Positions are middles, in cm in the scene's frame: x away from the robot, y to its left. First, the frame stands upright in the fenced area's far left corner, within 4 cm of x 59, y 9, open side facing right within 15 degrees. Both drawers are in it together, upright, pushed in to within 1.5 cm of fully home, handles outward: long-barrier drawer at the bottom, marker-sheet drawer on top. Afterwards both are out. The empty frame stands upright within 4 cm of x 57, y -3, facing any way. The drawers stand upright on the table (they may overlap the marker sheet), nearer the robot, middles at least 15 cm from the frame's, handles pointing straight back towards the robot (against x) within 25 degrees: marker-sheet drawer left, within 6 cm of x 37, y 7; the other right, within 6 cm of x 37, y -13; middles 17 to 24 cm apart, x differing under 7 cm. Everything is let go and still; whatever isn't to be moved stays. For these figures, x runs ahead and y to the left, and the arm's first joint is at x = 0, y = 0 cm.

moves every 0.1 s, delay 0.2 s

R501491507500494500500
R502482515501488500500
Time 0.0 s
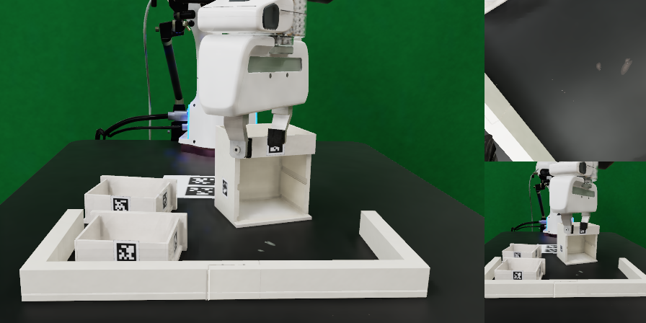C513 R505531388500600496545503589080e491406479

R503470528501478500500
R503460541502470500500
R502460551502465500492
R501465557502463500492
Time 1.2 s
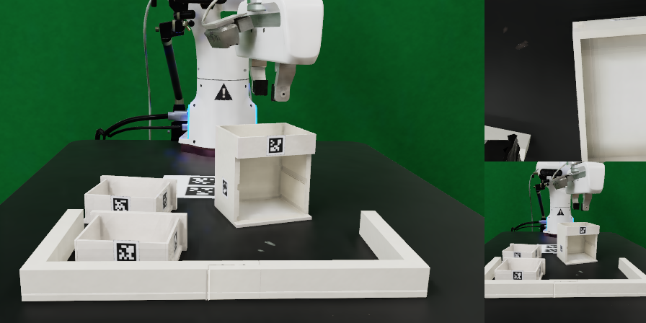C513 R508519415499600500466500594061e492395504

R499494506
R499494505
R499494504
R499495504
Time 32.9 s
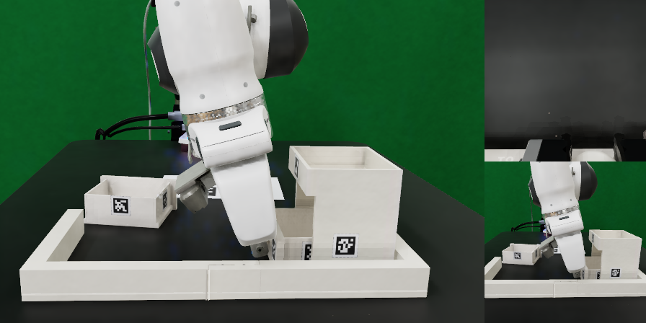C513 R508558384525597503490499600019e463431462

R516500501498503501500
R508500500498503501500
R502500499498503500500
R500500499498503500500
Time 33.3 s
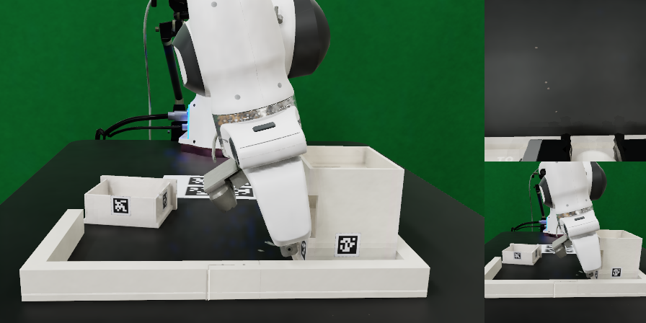C513 R514558384525597504490498600019e465431461

R500500499498503500531
R500500499498503501531
R500500500498503501519
hold
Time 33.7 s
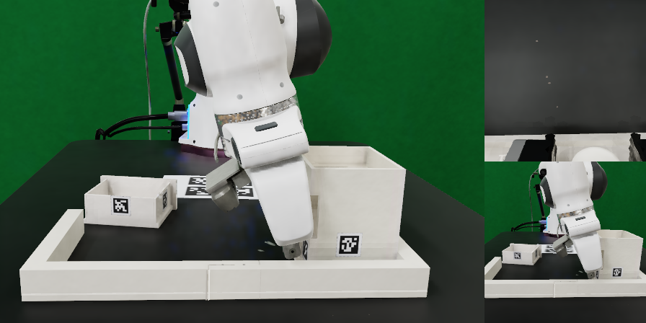C513 R514558384525597503491499600039e466431461

R500501502
R500499502
R499498502
R490489501
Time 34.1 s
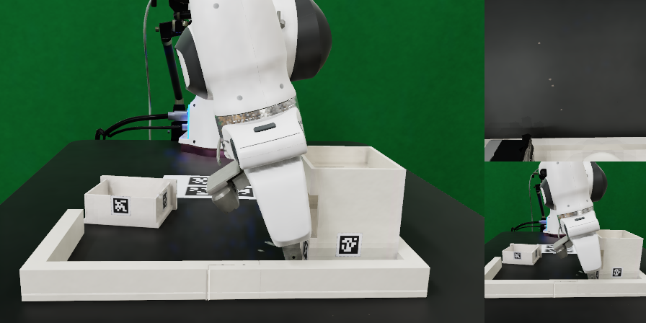C513 R514558384525597501493500600049e466430460

R480480500
R465471506500506500500
R453465514501511500500
R453470529501521500500
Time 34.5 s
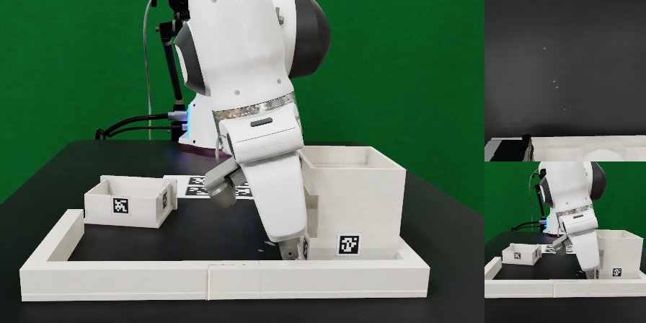C513 R511555383525597500496501600049e466427463

R458476540501529500500
R466483548501535500500
R470486552501537500500
R470488552501538500500
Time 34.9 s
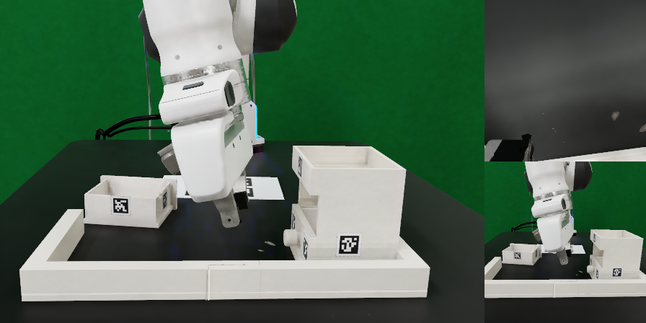C513 R497549390524597494523501597049e463419471

R468489551501539501500
R467491550501539501500
R468493549501540501500
R469495548501539501500
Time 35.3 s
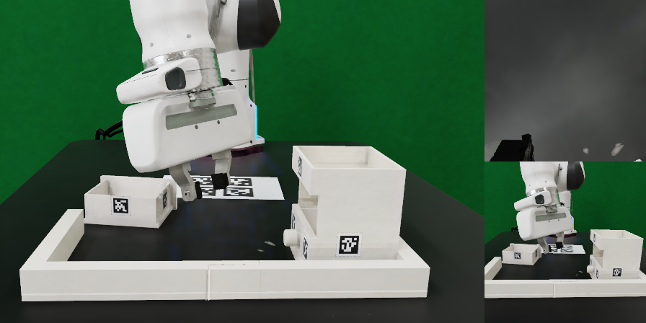C513 R489547401521597486556500583049e465412478

R470497548501539501500
R471498547501539500500
R473498545500539500500
R474499544500539500500
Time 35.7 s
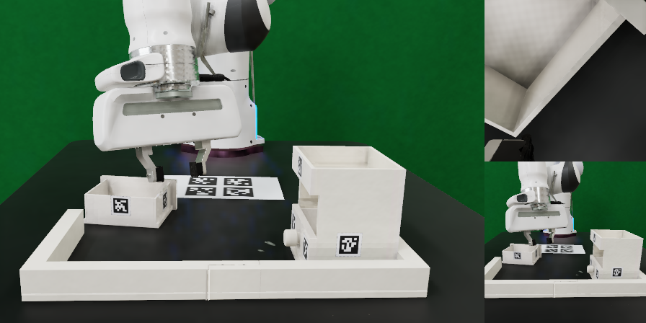C513 R477547417511597478588500547049e468406484

R474500544501538500500
R478500539501534499500
R481500533501530499500
R490499520501519499500
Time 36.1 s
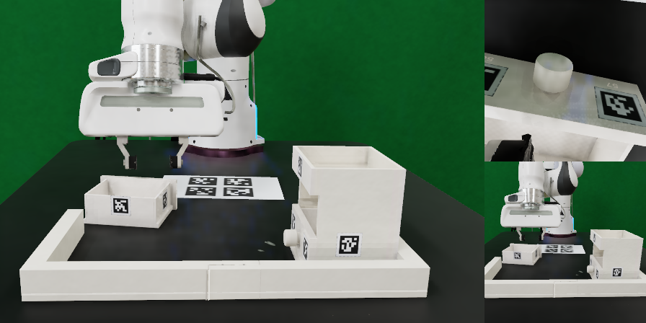C513 R467547430501597475600501508049e470404487

R497500510500510499500
R503500501500503498500
R506500498
R506501497
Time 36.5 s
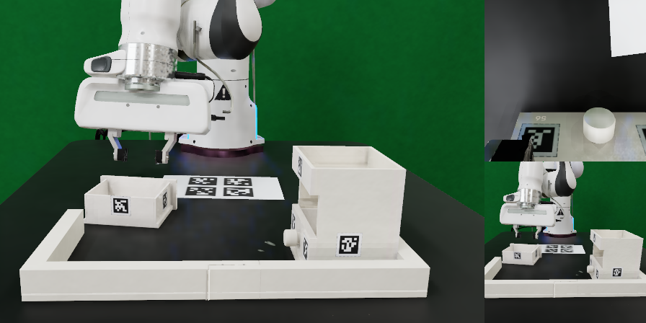C513 R463547436496597475600502491049e471403489

R506501496
R506501497
R505501497
R503501498
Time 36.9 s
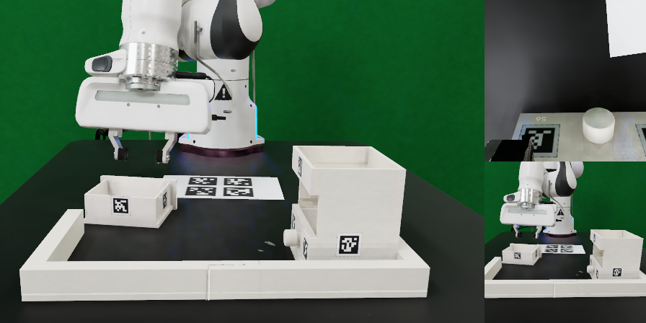C513 R463547436496597475599501490049e471403489

R502502499
R501502499
R501502499
hold
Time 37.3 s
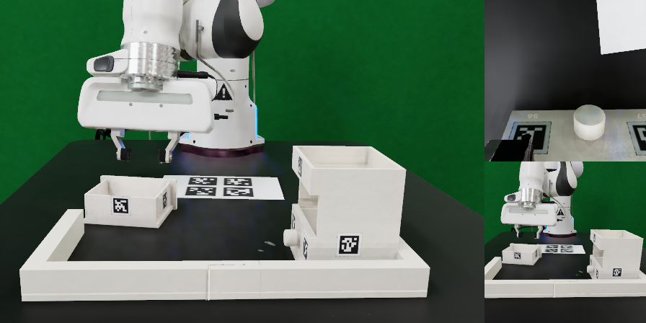C513 R464547435497597475600500491049e470403489

R500501498
R500500498
hold
hold
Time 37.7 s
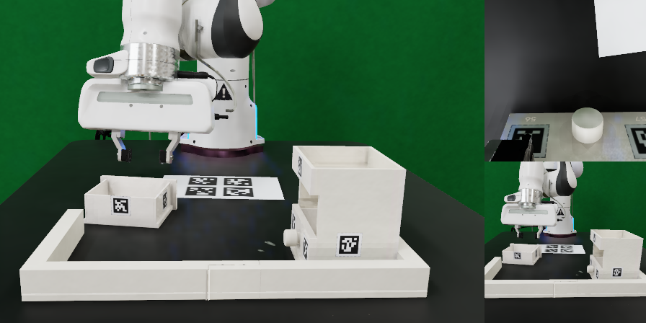C513 R464547435498597476600500491049e470403489

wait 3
R500510497
R501518494
R500526491
R499531489
R497532489
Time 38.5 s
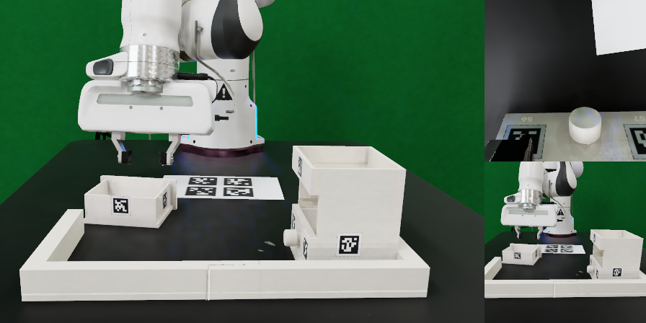C513 R465548435499597476600499491049e469404488

R496532490
R495524493499500503495
R494517496499499503495
R494510498499499504494
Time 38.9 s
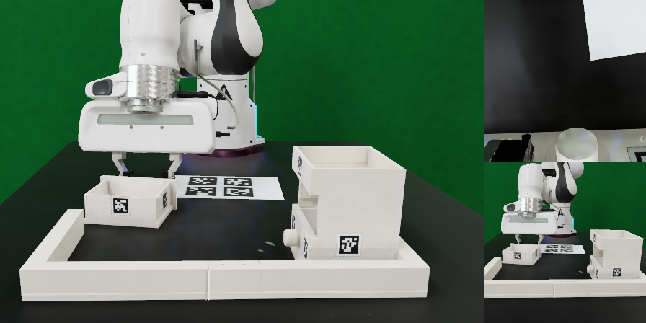C513 R466555432501597477599497490049e466409481

R494506500499499504494
R495504501499499504494
R495503501499499504494
R496503502499499503494
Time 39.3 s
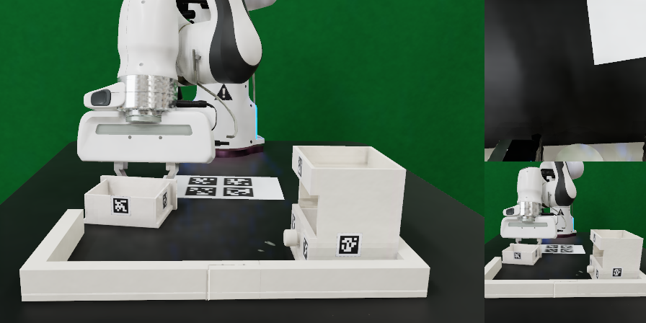C513 R465558431501597477599497490040e464412478

R498503501500500502494
R499502501500500501494
R499501500500500501494
R500499499500500500494
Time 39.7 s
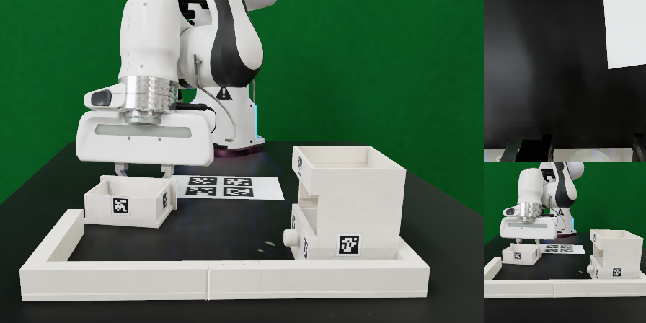C513 R464558431498597476600500491032e465413476

R500499499500500500494
R500499500500500500494
R500499500500500500494
R500499500500500500494
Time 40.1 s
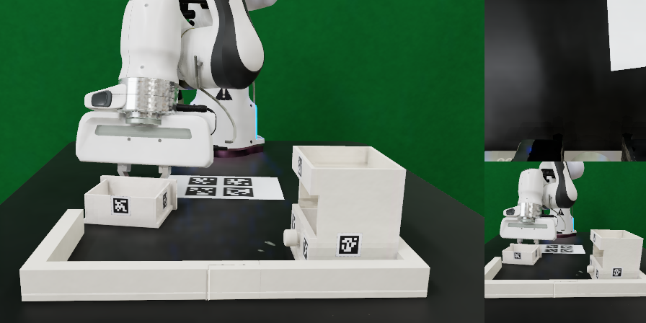C513 R464559431498597476600500491024e465413476

R500499500500500500494
R500499500500500500494
R500499500500500500495
R500499500500500500495
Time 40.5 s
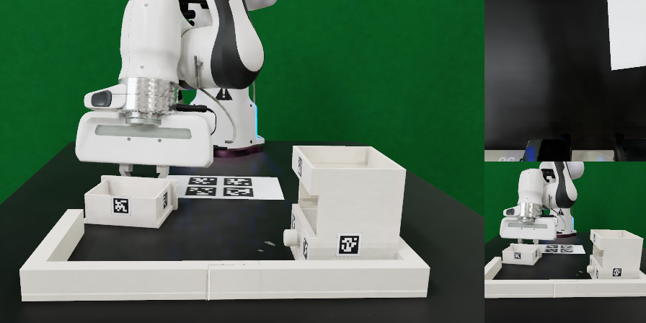C513 R464559431498597476600500491019e465413476

R500485500500499500507
R500471500500498500500
R504459493500490500500
R509451488501481499500
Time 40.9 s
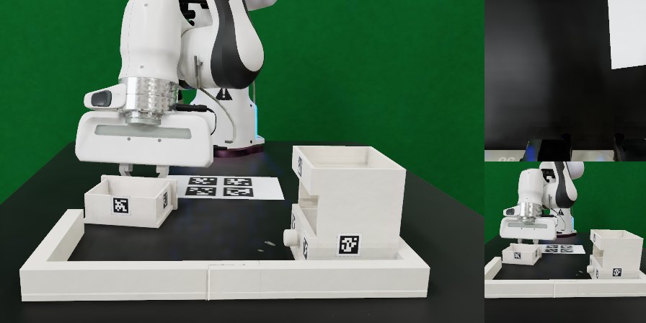C513 R464558430497597475600501491019e466412478

R515458480501470499500
R516470475502463500500
R515483471502459500500
R516492466502457500500
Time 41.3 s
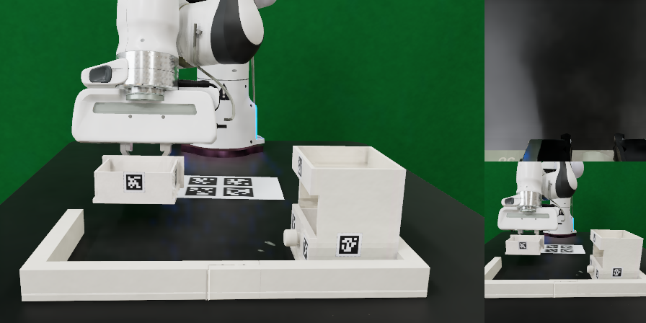C513 R467548424502597474599500510019e469406484

R517496462502456499500
R517499460501456499500
R518501458501456499500
R518503457501456499500
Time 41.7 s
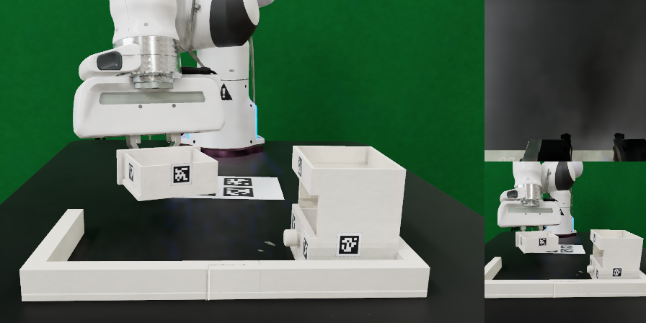C513 R473544413512597479583502555019e467405486

R517503456501456498500
R517503455501456498500
R518503454501456498500
R519504452501457498500
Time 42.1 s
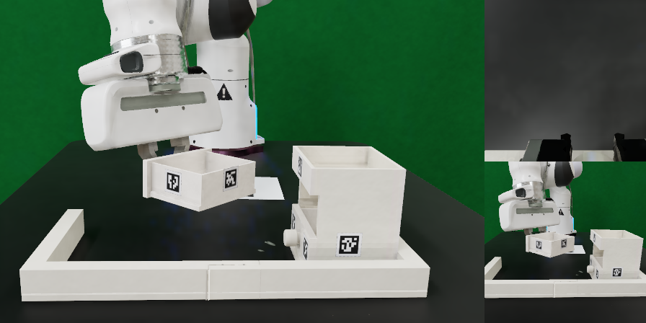C513 R480544402519597487551502586019e462410482

R521506456501464499500
R521508459501471499500
R514508472501481499500
R508506483502489499500
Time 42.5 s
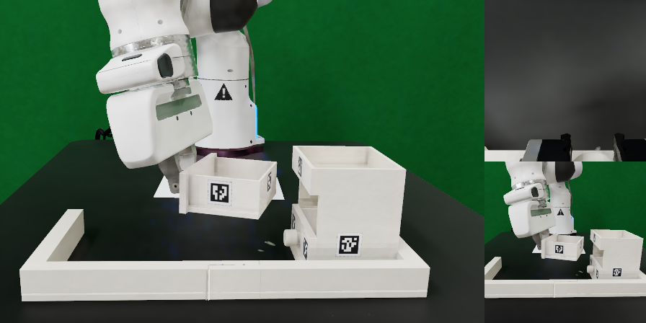C513 R485544391523597494519501598019e458415477

R501504492502494500500
R497501497502497501500
R496499499
R496499500
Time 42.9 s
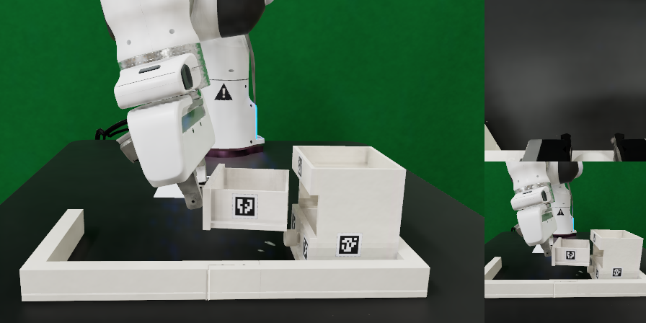C513 R489546386525597497508501600019e457420473

R497499500
R498499500
hold
hold
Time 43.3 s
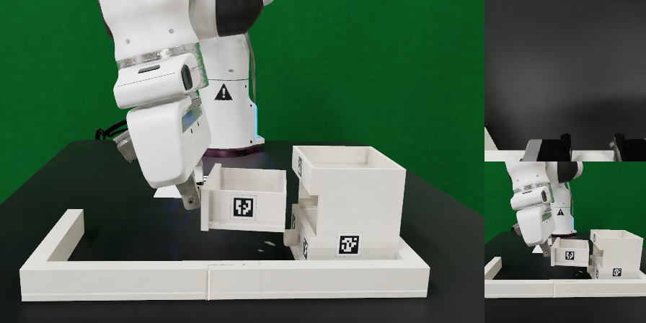C513 R488546386524597499506500600019e457420473

hold
hold
hold
hold
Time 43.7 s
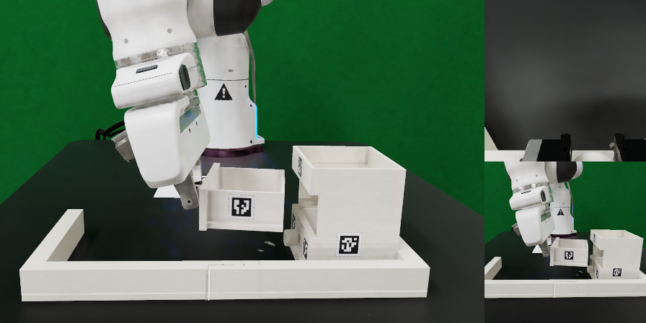C513 R488546386524597499506500600019e456421473

hold
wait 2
R505501501499499500509
R511501501
R515502502
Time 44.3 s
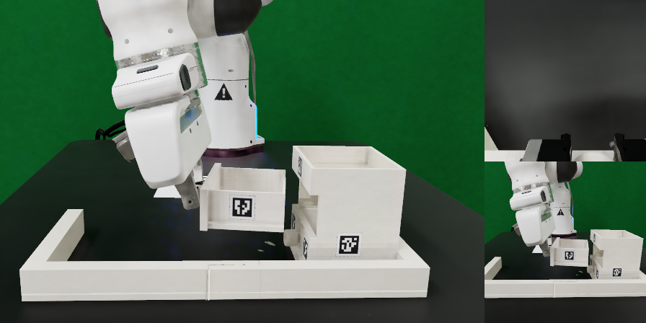C513 R488546386524597499507499600019e456421473

R517502502
R515502502
R513502502
R509502502
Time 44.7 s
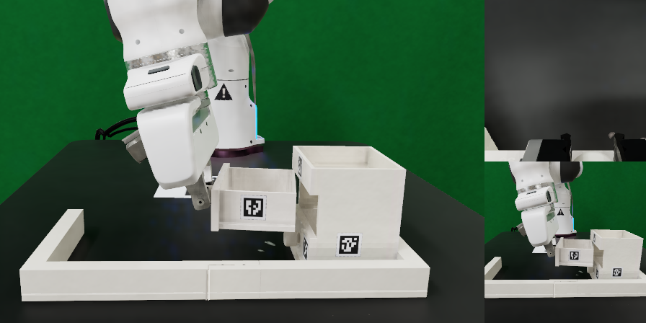C513 R491546386525597499506499600019e457421472

R506502502
R504502505
R503502507
R502502508
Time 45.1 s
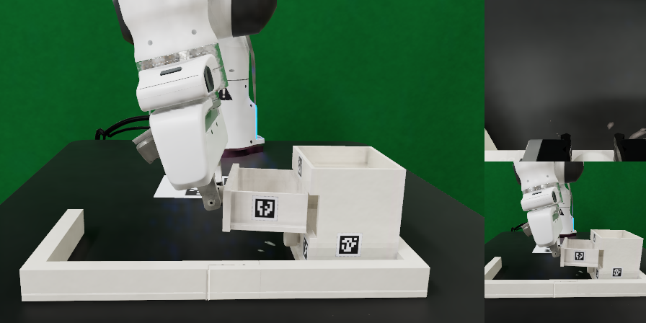C513 R494546386525597500505499600019e458421472

R501501508
R501500506
R500499504
R501498502498499502500
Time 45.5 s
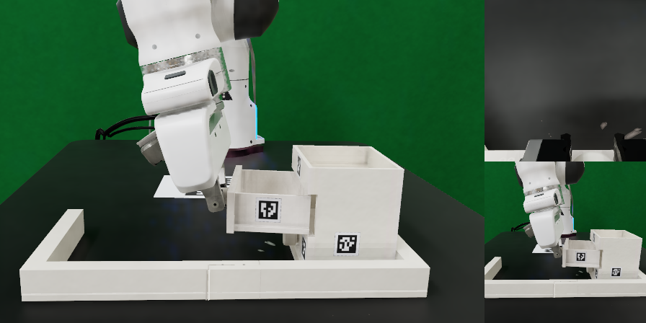C513 R495547387525597500505498600019e458421472

R503498500498497502500
R506498497498494502500
R508498494498492501500
R510498492498490501500
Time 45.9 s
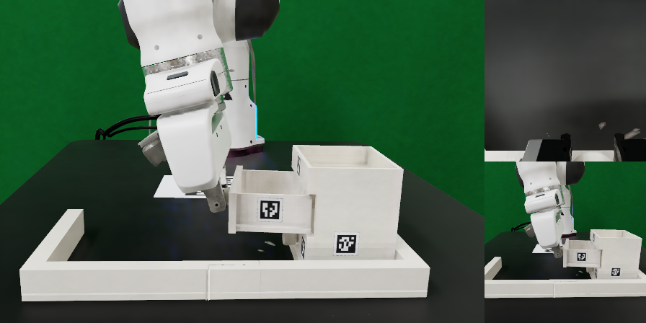C513 R495547387525597500504499600019e458421471

R510499490499489501500
R508500491500490500500
R508501492500493500500
R508501494500495500500
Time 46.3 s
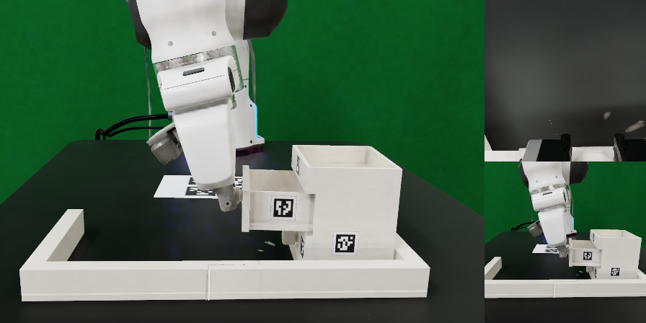C513 R498546386523597500496501600019e459421471

R506501496500496500500
R507501497501497500500
R507501497
R506501497
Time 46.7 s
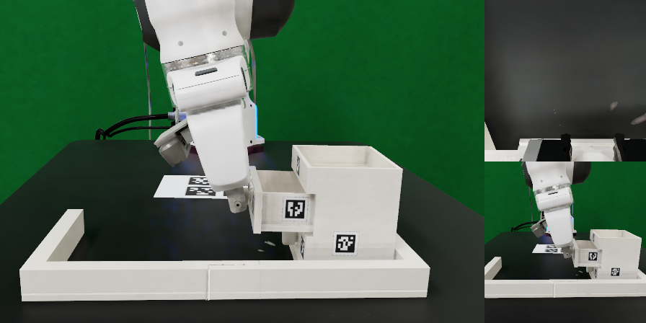C513 R500546385524597500494501600019e460422470

R504501497
R502501497
R500501497
R500501498
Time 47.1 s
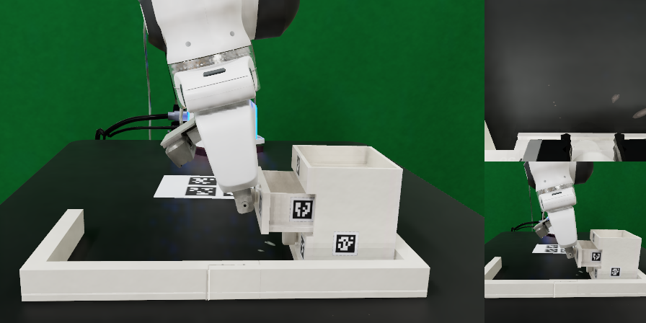C513 R502546385524597501493501600019e460422469

R500501498
R500501498
hold
hold
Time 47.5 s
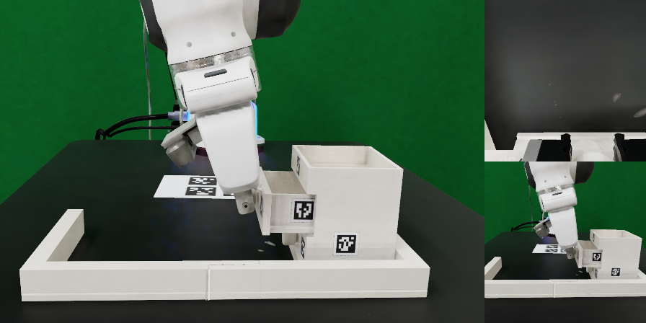C513 R502546384524597502493500600019e460422469

hold
hold
hold
hold
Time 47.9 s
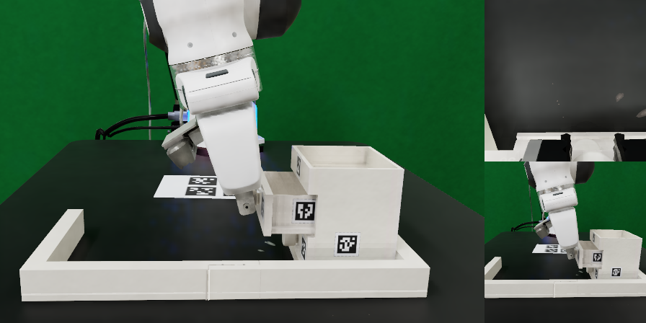C513 R502546384523597502492500600019e461423468

hold
hold
hold
hold
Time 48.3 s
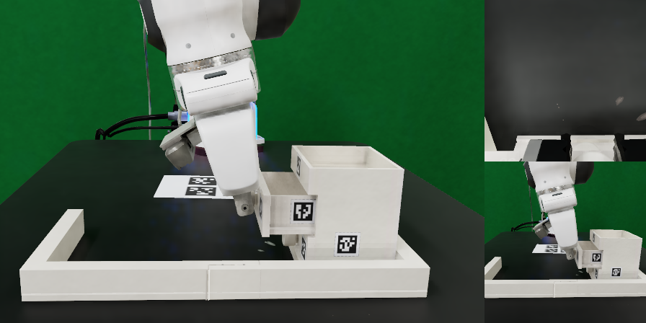C513 R502546384523597502492500600019e461423468

R507500501499501499500
R514500502
R522500502
R528500502
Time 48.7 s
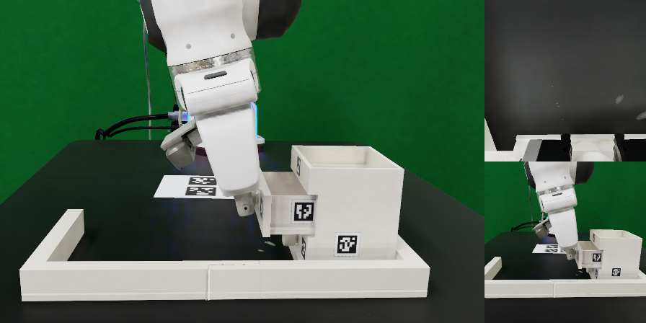C513 R503546384524597502492500600019e461423468

R530500502499503499500
R530500502498503499500
R520500501498503499500
R511500500498503499500
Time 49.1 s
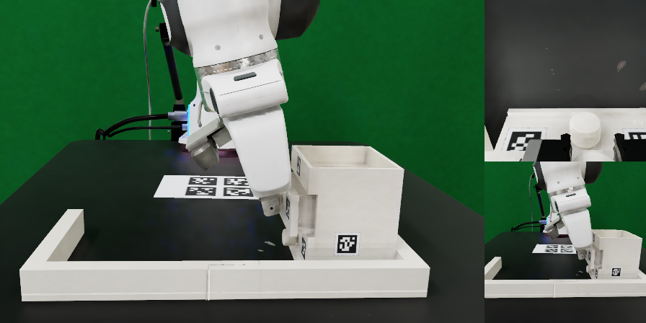C513 R510546385524597503491499600019e464423467

R504500500498504500500
R500500500498504500500
R501500500498503500517
R501500500498503500517
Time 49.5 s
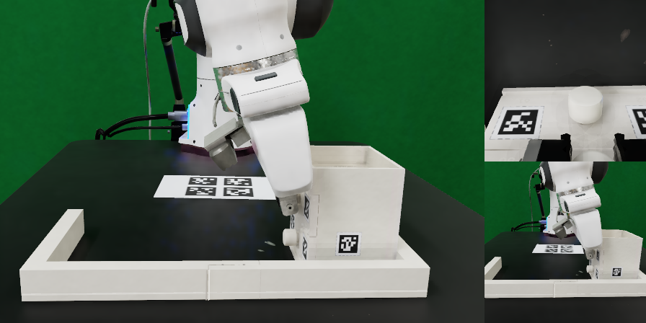C513 R513546385524597503491499600019e466423466

R501500501498503500510
R501501502
R500501502
hold
